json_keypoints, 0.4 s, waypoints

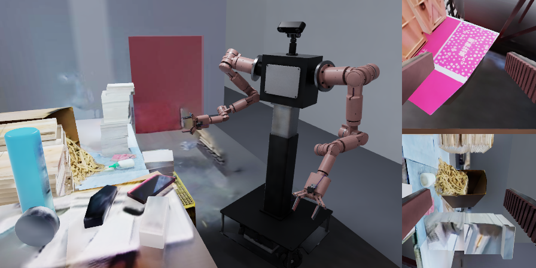R 431 -491 234, 95 -30 0, 0 0 100, 81. L 581 444 91, 74 1 -68, -1 -100 -1, 81. Base. Camera 1652 913 851, -66 -67 -34, -71 70 0
{"right": {"points": [316.2, -455.1, 234.2, 430.8, -490.6, 183.6, 430.8, -490.9, 284.5]}, "left": {"points": [492.4, 443.0, 172.1, 580.6, 393.3, 90.4, 581.2, 494.2, 91.8]}, "base": [0.0, 0.0, 0.000]}

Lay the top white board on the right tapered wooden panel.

{"right": {"points": [316.2, -455.0, 136.0, 430.8, -490.5, 85.3, 430.8, -490.8, 186.2]}, "left": {"points": [492.4, 443.0, 73.8, 580.7, 393.2, -7.9, 581.2, 494.1, -6.5]}, "base": [-0.3, 0.0, 0.000]}
